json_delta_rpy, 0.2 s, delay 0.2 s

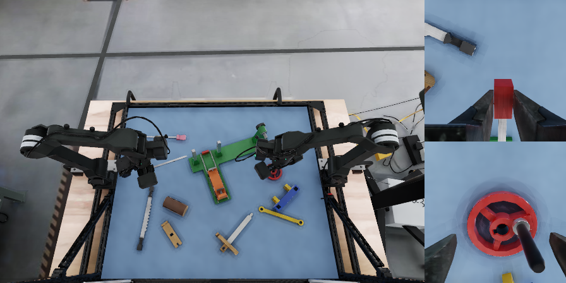R 32 -236 45, 0 0 -100, 45 -89 0, 79. L 14 264 115, 0 -1 -100, 94 33 0, 15. Camera -301 10 1031, 42 1 -91, 0 -100 -1

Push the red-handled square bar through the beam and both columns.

{"right": {"position": {"x": -0.2, "y": -0.2, "z": 0.8}, "grip": 1.00}, "left": {"grip": 0.00}}
